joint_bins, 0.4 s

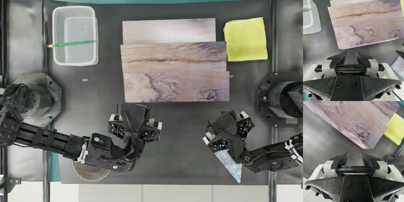R joints 36 -5 40 -33 67 103, -62 -194 101, 47 20 -86, 59 -80 14, 43. L joints -21 14 7 34 77 -112, -40 62 147, 53 -12 -84, -17 -99 4, 32. Camera 0 13 857, -1 2 -100, 0 -100 -2

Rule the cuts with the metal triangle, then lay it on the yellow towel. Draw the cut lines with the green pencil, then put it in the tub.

127 108 138 160 109 30 141 181 92 151 73 127 94 108
